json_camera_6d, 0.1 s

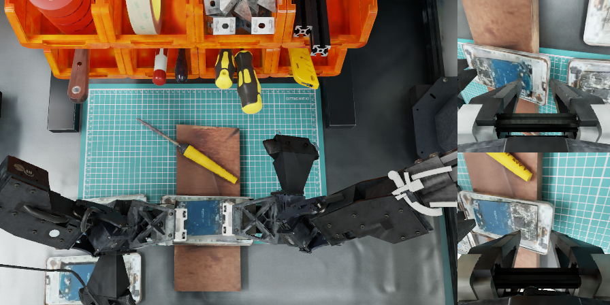R 33 114 633, -43 15 89, 90 8 42, 39. L -106 119 632, 40 17 90, -92 6 39, 39. Camera 689, 3 -18 -98
{"right": {"position": [0.033, 0.114, 0.633], "rotation": [0.010, -0.985, 0.172, 0.902, 0.083, 0.424], "gripper": 0.039}, "left": {"position": [-0.106, 0.119, 0.632], "rotation": [-0.013, 0.983, -0.184, -0.918, 0.060, 0.391], "gripper": 0.039}}

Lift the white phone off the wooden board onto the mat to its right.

{"right": {"position": [0.027, 0.109, 0.633], "rotation": [0.019, -0.985, 0.171, 0.900, 0.092, 0.426], "gripper": 0.039}, "left": {"position": [-0.102, 0.115, 0.629], "rotation": [-0.008, 0.983, -0.185, -0.916, 0.068, 0.396], "gripper": 0.039}}
